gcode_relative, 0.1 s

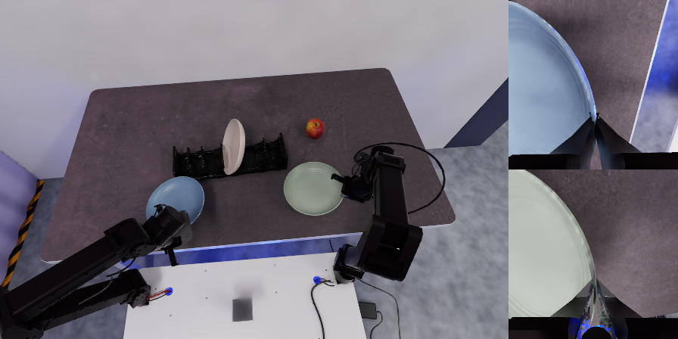R 220 -349 98, 21 26 -94, -42 -85 -32, 3. L 151 182 110, 42 -12 -90, -90 -19 -39, 3. Camera -161 -45 941, 52 -3 -86, -10 -99 -3

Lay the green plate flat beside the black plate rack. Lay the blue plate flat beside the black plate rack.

T1 G91 G1 X0.7 Y-0.7 Z-9.2 A1.5 B-0.3 C0.6 S0.0
T2 G91 G1 X-2.1 Y2.9 Z-9.1 A2.3 B-1.0 C-1.1 S0.0
